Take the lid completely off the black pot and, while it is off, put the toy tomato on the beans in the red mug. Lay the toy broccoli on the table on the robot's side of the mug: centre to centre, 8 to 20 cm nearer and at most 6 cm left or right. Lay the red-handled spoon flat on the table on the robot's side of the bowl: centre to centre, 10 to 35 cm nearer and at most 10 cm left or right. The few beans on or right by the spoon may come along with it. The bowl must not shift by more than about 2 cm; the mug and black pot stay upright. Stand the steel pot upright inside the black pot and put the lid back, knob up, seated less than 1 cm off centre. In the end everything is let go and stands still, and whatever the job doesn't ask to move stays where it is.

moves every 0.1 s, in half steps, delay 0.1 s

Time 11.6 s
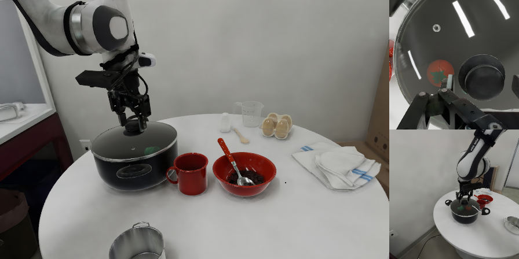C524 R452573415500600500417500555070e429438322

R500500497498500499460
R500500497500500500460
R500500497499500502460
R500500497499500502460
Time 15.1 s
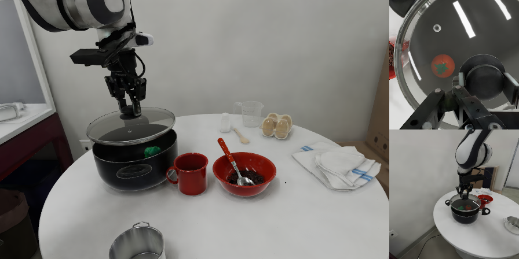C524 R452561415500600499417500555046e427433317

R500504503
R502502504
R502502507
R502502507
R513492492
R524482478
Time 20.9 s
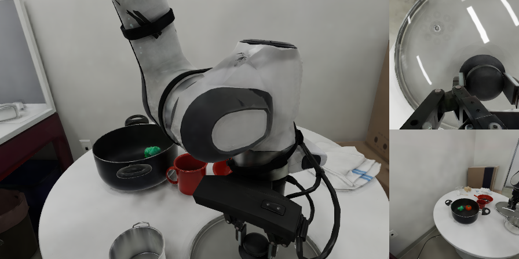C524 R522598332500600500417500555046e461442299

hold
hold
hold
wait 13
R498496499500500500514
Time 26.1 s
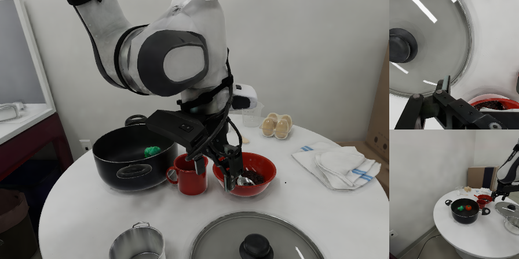C524 R503583364506600501440502580079e442434310

R443474557498540496500
R445474561499540494500
R444476565499540494500
R444478565498540496500
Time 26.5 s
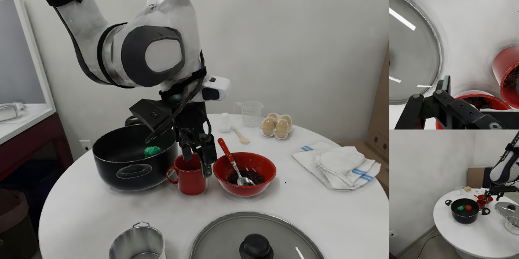C524 R495581374508600502454502589079e436433314

R445480567498540496500
R448484566498540496500
R451488569499540494500
R453490567498540493500
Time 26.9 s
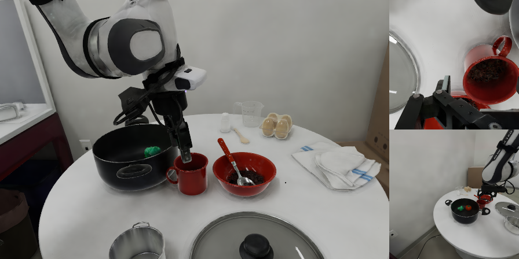C524 R486578386510599503470501595079e429434318

R453492570496538495500
R453494570496538495500
R456494569498536496500
R458494566499532494500
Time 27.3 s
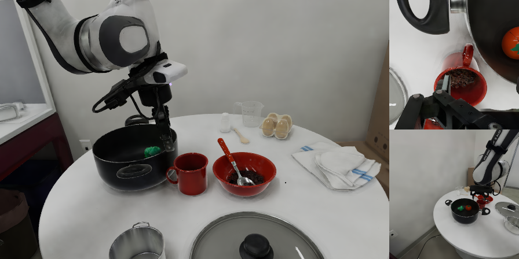C524 R478577398512599502486500599079e423436322

R465496561499530494500
R469496552496526495500
R475498544495522496500
R483498532495518496500
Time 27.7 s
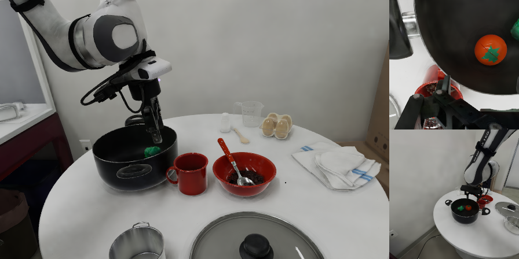C524 R471576408514599502496498600079e419439326

R489500524495516496500
R492504517495514496500
R495506514495512496500
R494506511497512498500
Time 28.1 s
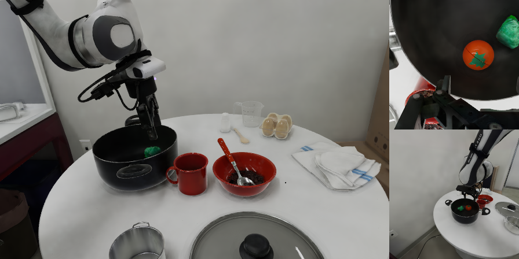C524 R469577412515599502501498600079e417441329

R494504511497510498500
R494504508495510496500
R493502510495510496500
R495502504495510496500
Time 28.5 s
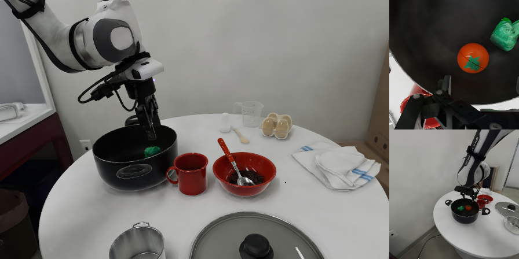C524 R468578415515599502503498600079e416443330

R498500499495508496500
R502498494494508498500
R503496492496506499500
R503494492496506499500
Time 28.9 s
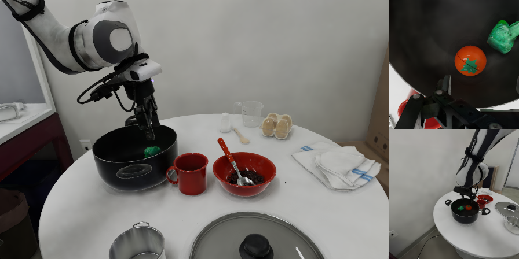C524 R467579416515599502503498600079e416443331

R503494492496506499500
R502496494497506498500
R498496496
hold
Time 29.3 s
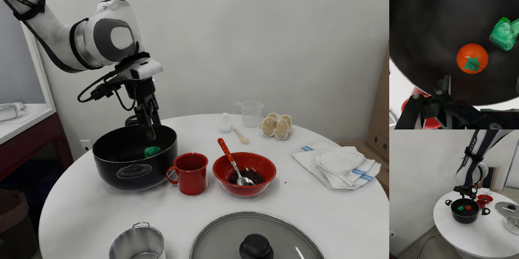C524 R468578415516599500506499600079e415443331

hold
hold
hold
hold
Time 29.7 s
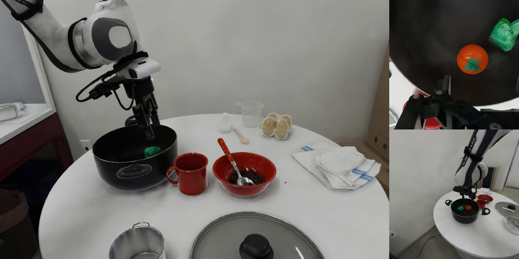C524 R468578415516599499506500600079e414443331

hold
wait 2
R501520498500498497500
R504540498
R510566500500498490500
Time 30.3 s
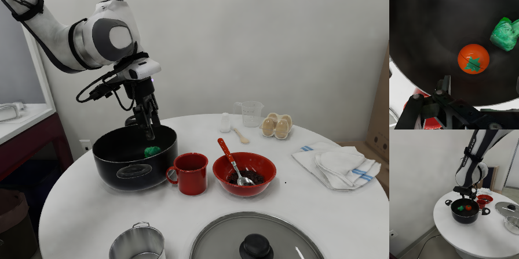C524 R468579414516599498506501600079e414445332

R516582505502498487500
R518582509502498487500
R522574511501498488500
R522560514503498490500
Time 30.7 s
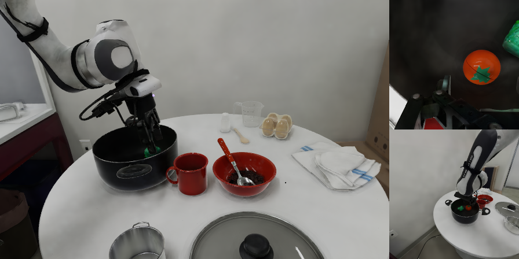C524 R469591412520598498507501600079e414451336

R522546517503498492500
R520538517505498494500
R515530516504498495500
R514526515
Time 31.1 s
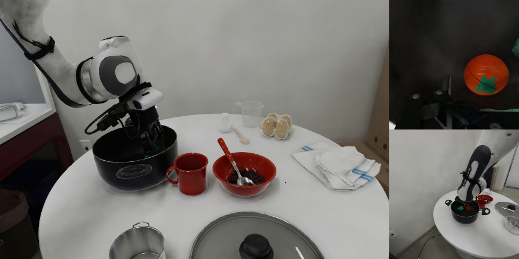C524 R471598413522597498506501600079e414456339

R515522514
R515522514
R515522514
R515522514
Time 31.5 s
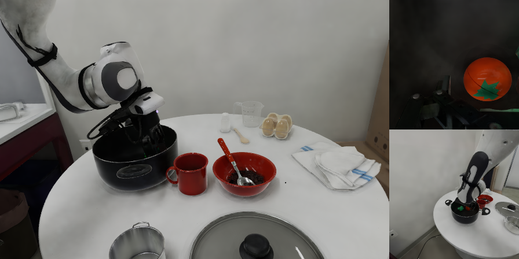C524 R471600413523597497506501600079e414459341

R512516514
R510512513
R508508513
R506504512
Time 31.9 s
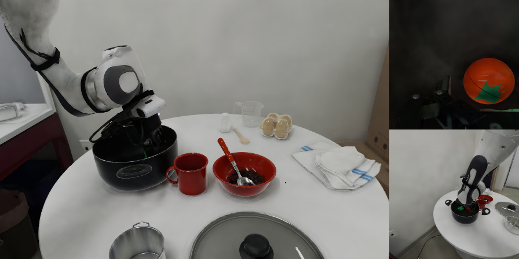C524 R472602413524597497506502600079e414460341

R506504512
R504504511
R503504510
R500504507
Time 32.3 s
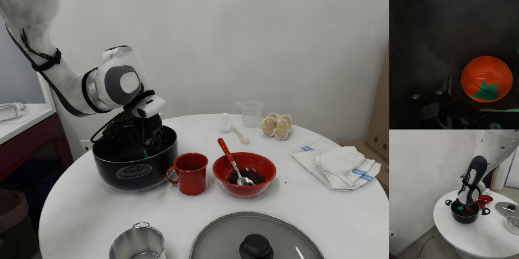C524 R473602414524597499506500600079e415460341

R498504503
hold
hold
hold
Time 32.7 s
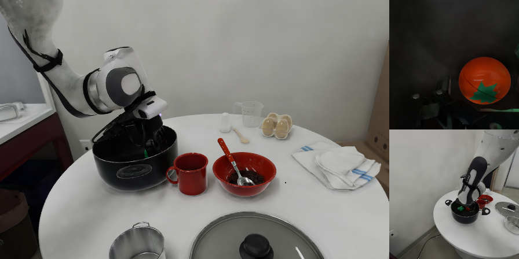C524 R473603414523597499506499600079e415461341

hold
hold
hold
R500498500500500500460
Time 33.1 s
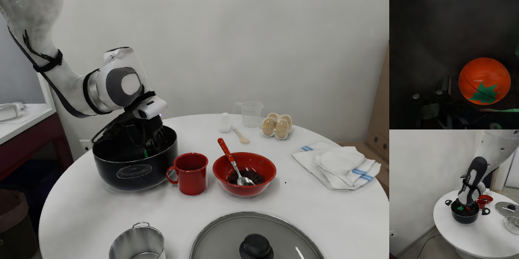C524 R473603414523597499506499600077e415461341

R500498500500500500460
R500498500500500500460
R500498500500502500460
R500500500500502500460
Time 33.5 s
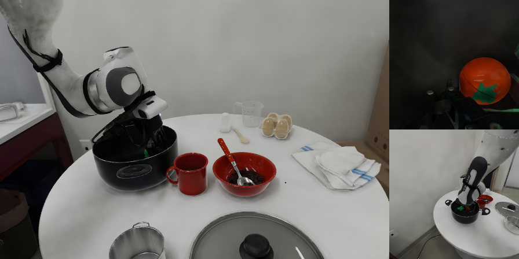C524 R473602415524597500506499600056e415461341

R500500497498500499460
R500500497498500499460
R500500497498500499460
hold
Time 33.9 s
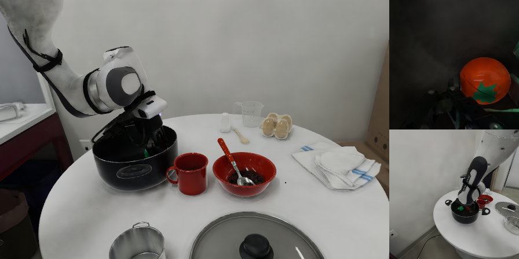C524 R473603415524597499506499600056e415461341

hold
hold
hold
hold
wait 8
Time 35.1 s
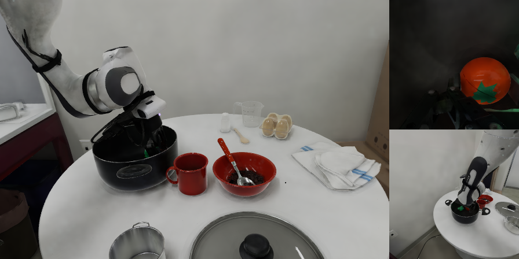C524 R473602414524597499506500600056e414460341

hold
R497484500
R493470500
R486442499500496503490
R478414499498492506490
R477386490497484510490
R480368480496476515490
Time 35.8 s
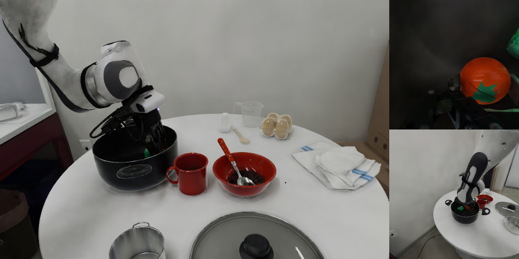C524 R472596416524597498504501600056e414456339

R489370467495470516490
R498378456496468519490
R513398445497466520490
R524414438497464520490
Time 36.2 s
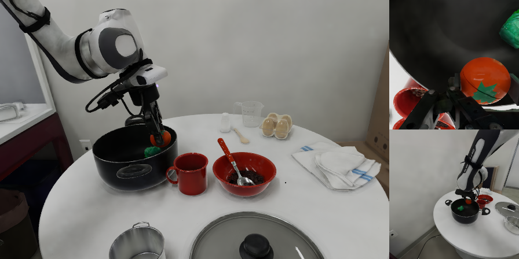C524 R473579412519598498492504600056e417445331

R537434433499462522490
R546448432499462522490
R550462433500464520490
R551470435503464520490
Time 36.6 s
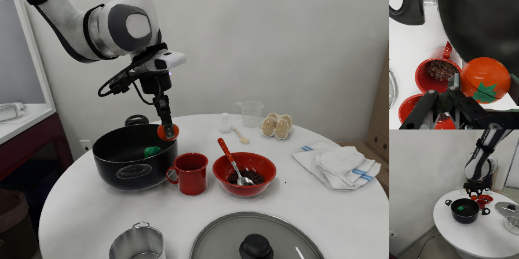C524 R482572402511599497476506597056e424438324

R528478459505474516490
R521488466506476515490
R516494472505478514490
R515498474505480514490
